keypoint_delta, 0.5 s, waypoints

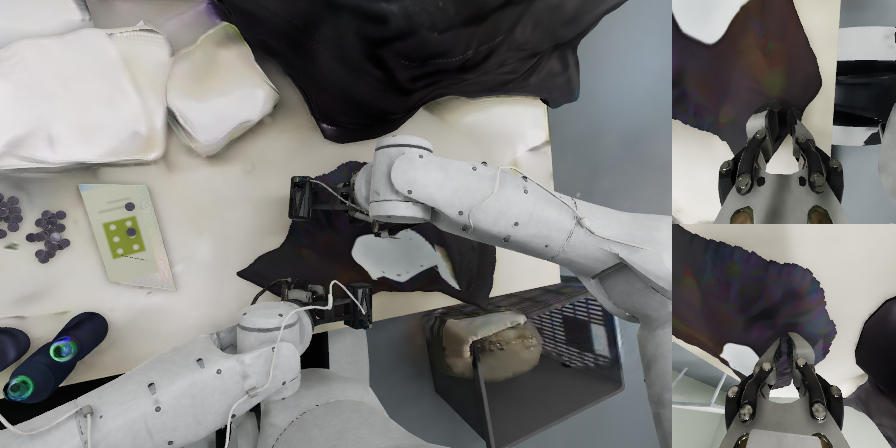R 259 677 33, 7 100 -7, 8 6 100, 6. L 191 696 -148, 47 88 5, 4 3 -100, 9. Camera 717, 33 94 -1, 94 -33 0

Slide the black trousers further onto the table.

R563480484473493458509502497 L500500500500500505500500496
